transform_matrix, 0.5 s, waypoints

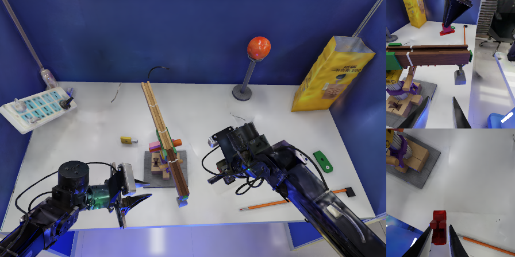R 290 -154 196, 36 18 -91, 48 -88 2, 18. L 235 62 188, 24 -91 -34, -97 -25 -1, 23. Camera -2 9 853, 54 -10 -84, -6 -99 8
right matrix: 0.801 0.476 0.363 0.290 0.442 -0.879 0.177 -0.154 0.403 0.018 -0.915 0.196; gripper: 0.018
left matrix: 0.081 -0.967 0.242 0.235 -0.335 -0.254 -0.907 0.062 0.939 -0.008 -0.345 0.188; gripper: 0.023

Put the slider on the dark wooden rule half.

right matrix: 0.831 0.288 0.477 0.194 0.244 -0.958 0.153 -0.110 0.500 -0.010 -0.866 0.220; gripper: 0.006
left matrix: 0.080 -0.967 0.241 0.236 -0.335 -0.254 -0.908 0.062 0.939 -0.008 -0.344 0.188; gripper: 0.024
